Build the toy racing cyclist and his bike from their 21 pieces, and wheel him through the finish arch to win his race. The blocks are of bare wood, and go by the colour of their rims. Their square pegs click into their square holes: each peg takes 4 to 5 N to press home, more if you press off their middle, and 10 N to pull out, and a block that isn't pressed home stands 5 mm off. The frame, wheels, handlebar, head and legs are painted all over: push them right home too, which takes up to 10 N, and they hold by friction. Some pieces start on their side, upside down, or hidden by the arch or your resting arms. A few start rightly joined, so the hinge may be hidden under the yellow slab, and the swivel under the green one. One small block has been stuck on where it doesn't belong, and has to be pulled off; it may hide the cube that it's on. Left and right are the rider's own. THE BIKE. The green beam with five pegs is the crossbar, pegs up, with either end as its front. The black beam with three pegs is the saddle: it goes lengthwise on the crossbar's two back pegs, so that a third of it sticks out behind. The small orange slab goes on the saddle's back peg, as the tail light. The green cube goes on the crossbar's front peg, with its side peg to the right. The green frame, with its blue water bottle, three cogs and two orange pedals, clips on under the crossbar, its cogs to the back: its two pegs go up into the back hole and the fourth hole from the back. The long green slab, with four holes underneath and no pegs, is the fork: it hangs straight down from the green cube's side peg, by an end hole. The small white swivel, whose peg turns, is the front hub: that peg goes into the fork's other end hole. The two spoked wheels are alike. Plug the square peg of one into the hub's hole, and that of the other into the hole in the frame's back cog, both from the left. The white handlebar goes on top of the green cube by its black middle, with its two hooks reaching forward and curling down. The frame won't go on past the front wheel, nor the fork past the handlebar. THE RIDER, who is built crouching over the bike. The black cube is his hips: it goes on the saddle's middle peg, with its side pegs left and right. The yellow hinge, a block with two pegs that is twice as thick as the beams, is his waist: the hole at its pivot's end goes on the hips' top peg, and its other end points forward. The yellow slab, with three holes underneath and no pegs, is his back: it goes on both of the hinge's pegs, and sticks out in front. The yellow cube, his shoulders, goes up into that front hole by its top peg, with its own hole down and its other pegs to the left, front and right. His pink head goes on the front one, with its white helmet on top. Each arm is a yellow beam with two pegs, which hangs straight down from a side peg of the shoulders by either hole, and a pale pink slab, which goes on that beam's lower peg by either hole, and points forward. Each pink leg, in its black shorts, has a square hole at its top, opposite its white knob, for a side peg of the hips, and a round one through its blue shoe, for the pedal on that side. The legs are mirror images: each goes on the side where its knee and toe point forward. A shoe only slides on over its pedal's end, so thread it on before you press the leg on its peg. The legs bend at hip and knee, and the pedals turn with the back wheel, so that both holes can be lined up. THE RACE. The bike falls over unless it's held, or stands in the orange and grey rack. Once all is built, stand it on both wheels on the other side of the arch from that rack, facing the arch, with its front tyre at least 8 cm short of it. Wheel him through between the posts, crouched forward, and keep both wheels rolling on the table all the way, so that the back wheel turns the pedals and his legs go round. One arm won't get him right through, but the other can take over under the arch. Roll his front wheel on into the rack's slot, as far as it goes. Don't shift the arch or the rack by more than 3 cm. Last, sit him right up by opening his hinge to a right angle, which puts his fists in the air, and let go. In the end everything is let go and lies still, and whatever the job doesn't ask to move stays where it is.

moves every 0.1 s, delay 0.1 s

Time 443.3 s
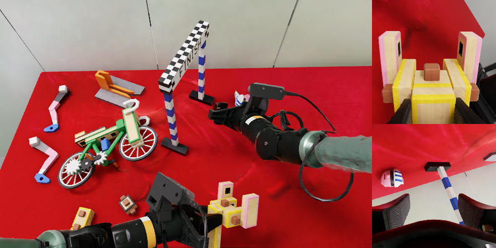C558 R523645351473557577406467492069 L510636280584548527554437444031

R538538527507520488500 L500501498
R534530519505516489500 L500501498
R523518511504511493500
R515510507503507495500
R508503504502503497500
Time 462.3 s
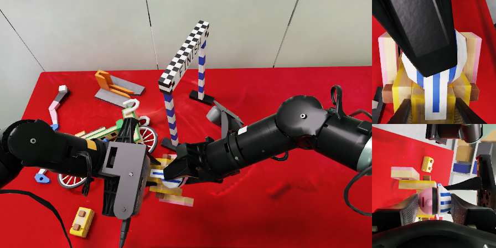C558 R490612291419557488444418486044 L481617293557581514484528405031

L499502500
L499502500
L499502500
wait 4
R499505503499501499490 L505492498500501497490
R499511506499502498490 L512483496501501493490
R498512508499503498490 L517476493501502491490
R497514511500504497490 L522470490500503488490
R496516513500505497490 L525466488500503486490
R495517514500505497490 L527461486500504485490
R496517513500505497490 L527462486501505485490
R496517511500504497490 L527462486502506486490
R496516514501505497490 L526462487500504485490
R496516517501506497490 L526462487498501485490
R496516516501506497490 L526462487499502485490
R496517514500505497490 L527462487500504485490
R496517514501505497490 L526462486501504485490
R496516514501505497490 L526462487501504485490
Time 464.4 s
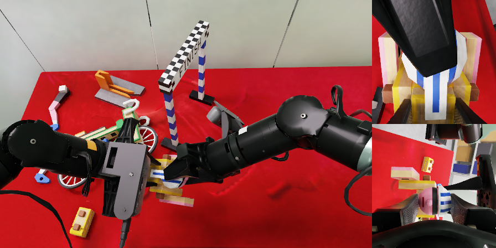C558 R490612291419557488444418486044 L481616293557581514484527405031

R497513511500504497490 L519473491501503489490
R498510507499503498490 L512483496501502493490
R499509505499502498490 L508488499501501496490
R500507503 L504493501501500498490
R501506502499501498490 L502496502501500499490
R501505500 L499498503501500500490
R501505500 L499498503
R501505501 L500498503
R501506501 L500498503
R501506501 L500498503
R501506500 L500498503
R501505501 L500498503
R501506501 L500498503
R501505500 L500498503
R501506500 L500498502
R501506501 L500498502
R501506500 L500498501
R501506500 L500498501
R501506500
R501506500
R501506500
R501506500
R501505500
